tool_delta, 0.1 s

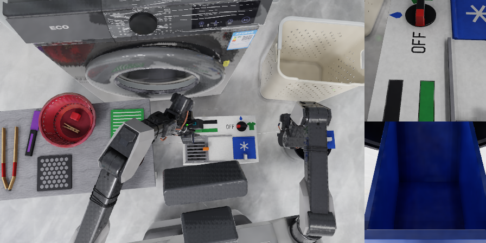R 578 1121 123, 96 27 2, -2 0 100, 14. L 53 1036 153, 51 86 4, 5 1 -100, 36. Camera 1400, 0 99 17, 100 0 0

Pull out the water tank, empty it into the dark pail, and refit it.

R500500500500500500486 L506497515498499502499
